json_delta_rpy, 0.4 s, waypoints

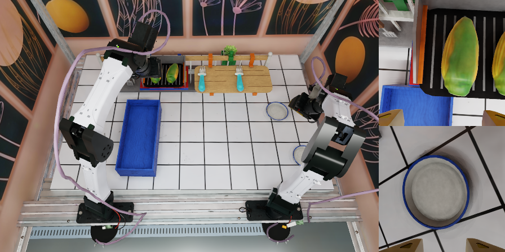R 372 -433 105, 47 18 -87, -40 -83 -39, 29. L 433 144 274, 54 0 -84, 3 -100 2, 48. Camera -164 1 945, 48 0 -88, -1 -100 0

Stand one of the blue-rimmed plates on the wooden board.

{"right": {"position": {"x": -1.5, "y": -8.9, "z": -23.3}, "rotation": {"roll": 3.5, "pitch": 2.3, "yaw": 0.0}, "grip": 0.30}, "left": {"position": {"x": -0.1, "y": 0.0, "z": 0.2}, "rotation": {"roll": 0.0, "pitch": -0.1, "yaw": 0.0}, "grip": 0.53}}
